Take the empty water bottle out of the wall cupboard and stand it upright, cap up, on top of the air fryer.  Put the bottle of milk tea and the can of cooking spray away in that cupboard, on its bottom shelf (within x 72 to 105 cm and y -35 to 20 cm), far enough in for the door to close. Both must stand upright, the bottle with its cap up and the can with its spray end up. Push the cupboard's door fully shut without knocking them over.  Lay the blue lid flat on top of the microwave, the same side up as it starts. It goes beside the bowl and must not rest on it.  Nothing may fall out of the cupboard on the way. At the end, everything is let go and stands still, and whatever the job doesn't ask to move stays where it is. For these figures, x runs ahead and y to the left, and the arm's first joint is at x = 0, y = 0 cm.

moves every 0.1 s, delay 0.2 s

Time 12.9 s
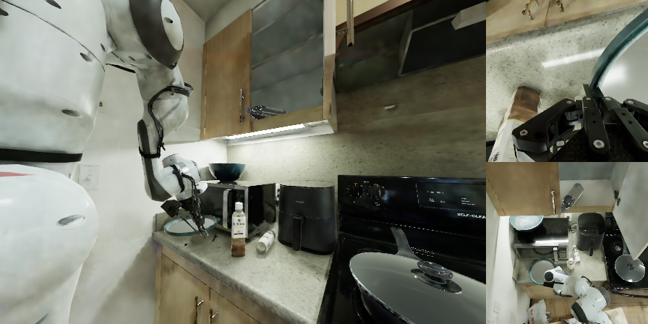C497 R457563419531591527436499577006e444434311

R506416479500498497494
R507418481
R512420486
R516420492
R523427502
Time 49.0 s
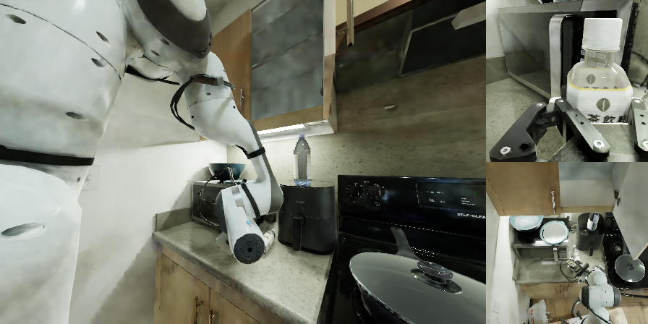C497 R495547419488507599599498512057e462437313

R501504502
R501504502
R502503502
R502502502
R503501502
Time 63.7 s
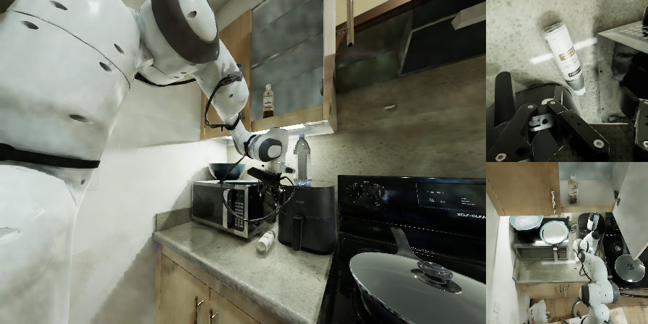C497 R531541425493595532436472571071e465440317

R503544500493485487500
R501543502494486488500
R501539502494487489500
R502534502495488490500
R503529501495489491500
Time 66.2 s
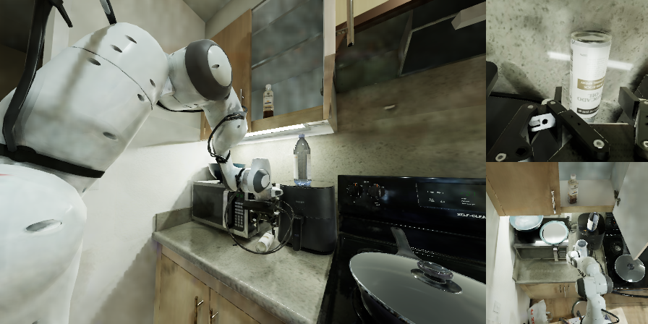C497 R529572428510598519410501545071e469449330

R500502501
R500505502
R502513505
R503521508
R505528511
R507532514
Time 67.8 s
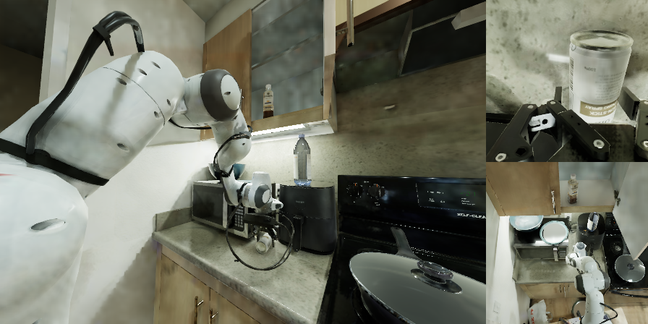C497 R530587431510598519411501545071e474457337

R503500505500500501460
R502501503499500501460
R501501501499500501460
R500501499499500501460
R499501498499500501460
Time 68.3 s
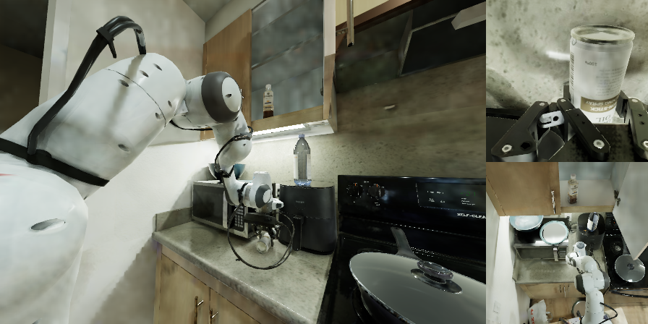C497 R531586433511598519411501545053e474458338

R498501498
R498501498
R498501498
R498501498
R498496497
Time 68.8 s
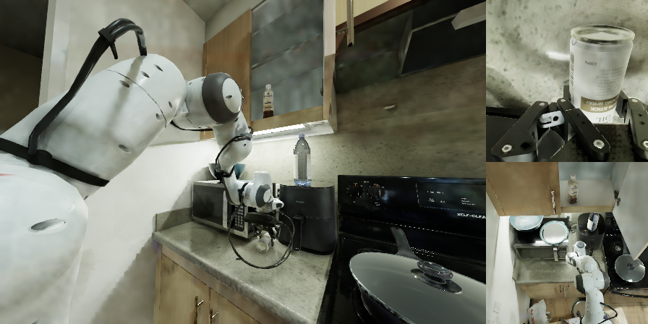C497 R532586433510598519411501545053e474458338

R497492497
R494482492
R490472487
R488467484
R486464483
R488470485
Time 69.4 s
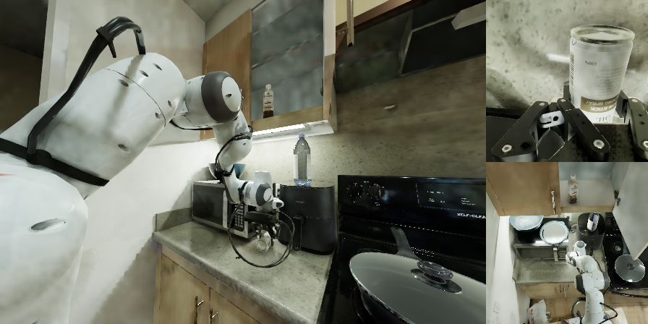C497 R531585432509598517411501545053e474457337

R489477488
R491483491
R492487493
R493488494
R494488495
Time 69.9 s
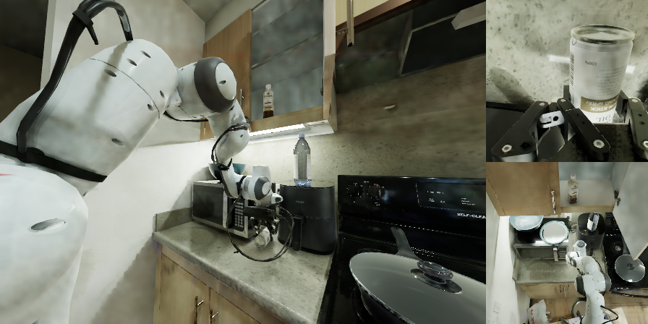C497 R529580429510598517411501545053e472453334

R495488496
R496490497
R498494499
hold
R501502502
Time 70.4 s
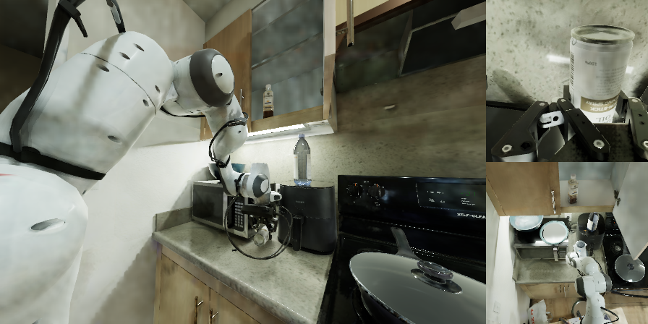C497 R528577428510598517411501545053e470451332

R502504503
R502504503
R502503503
R502503503
R502503503
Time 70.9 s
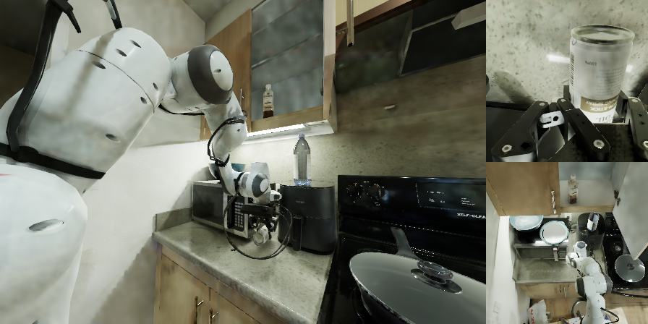C497 R527576427510598518411500546053e470450331

R502503503
R501502503
R502501503
R502500503
R502499503
R502499502
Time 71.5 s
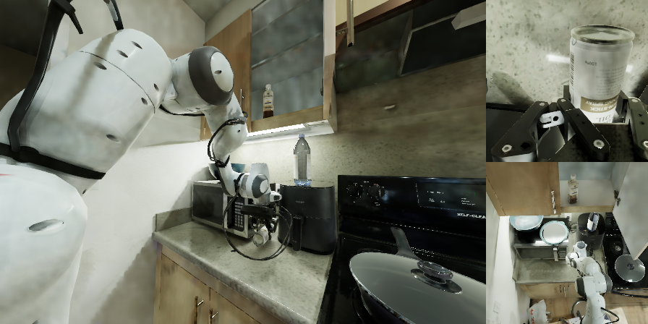C497 R527577427510598518411500546053e470450332

hold
hold
hold
hold
hold
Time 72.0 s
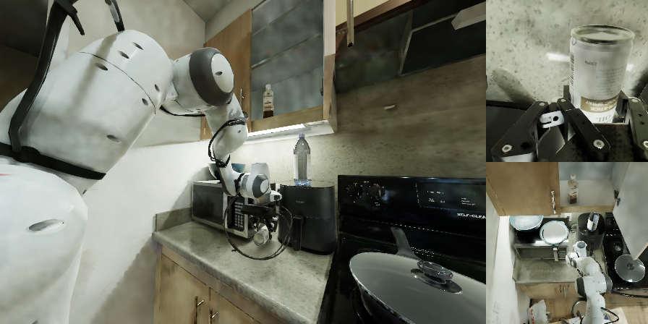C497 R528577428510598519411500546053e470450332

R497490496502498500490
R494480492503498499490
R490457486508497498490
R485436479511496497490
R483420474514495496490
R484436473510496497490
R485434471510496496490
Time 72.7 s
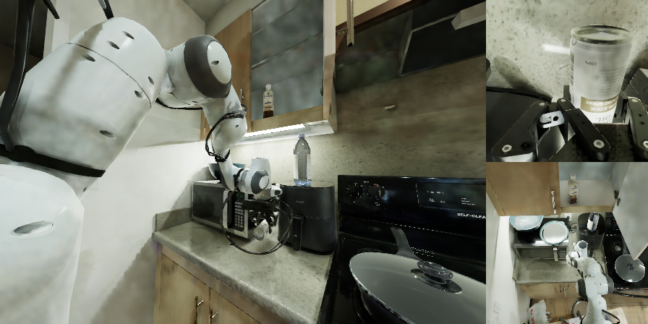C497 R528567429510596527410497543053e468446327

R488434475512496495490
R492427479514496494490
R496420481516496492490
R498417481517497492490
R499416482518497491490
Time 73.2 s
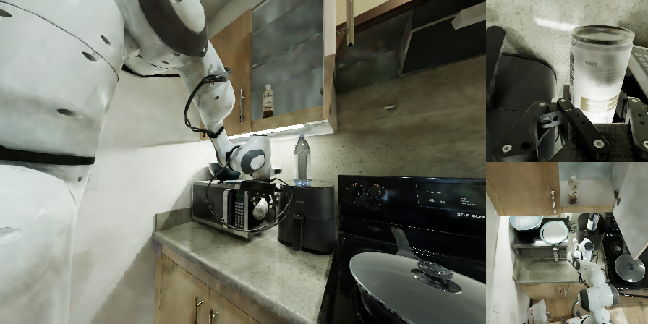C497 R526541426511589543408493537053e458436312

R500417483518498491490
R502419483518498491490
R504420483519498491490
R504421484519499492490
R504421485520499492490
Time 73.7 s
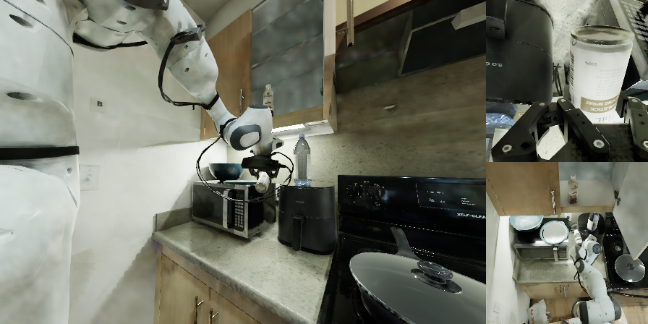C497 R528509425516575564405493532053e446431299

R504420487520499492490
R505418490520499492490
R507417492521499492490
R509417495521499492490
R511418497521499492490
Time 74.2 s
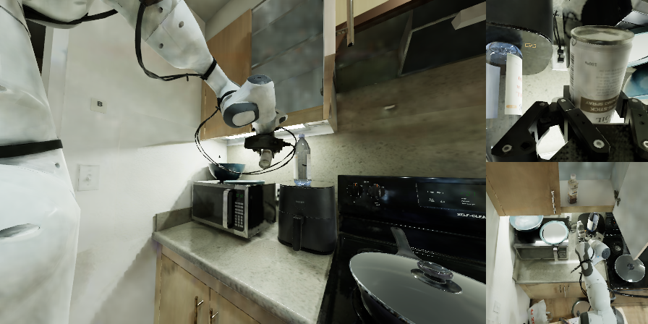C497 R530479423520554582404494528053e439429289

R513419499521499493490
R515420502520499493490
R516420505520499493490
R518420508520499493490
R520421511521499493490
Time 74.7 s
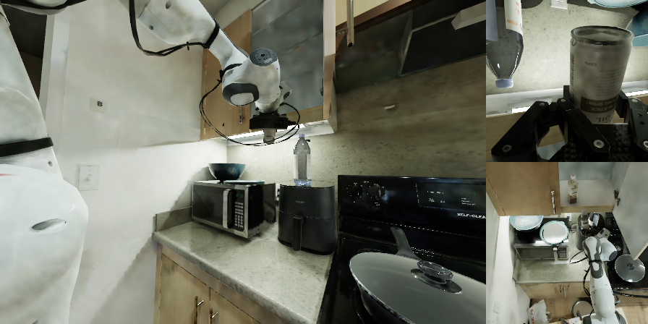C497 R534448423523528593403496525053e438429284

R525423515521499493490
R529425520520500493490
R534429526520500493490
R537431531520500492490
R539448537516501494490
